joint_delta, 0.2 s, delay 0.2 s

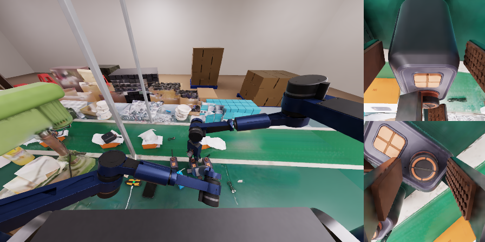R joints -4 80 -76 -91 -72 125, 414 -81 107, 0 -1 -100, 71 70 0, 39. L joints 14 127 -43 -44 81 66, 365 -91 73, 50 9 -86, -18 98 0, 66. Torso joints 119. Base. Camera 19 1 760, 79 -1 -62, -1 -100 0

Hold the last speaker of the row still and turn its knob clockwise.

R522498502524491492501 L443464450421504502501 B500500500
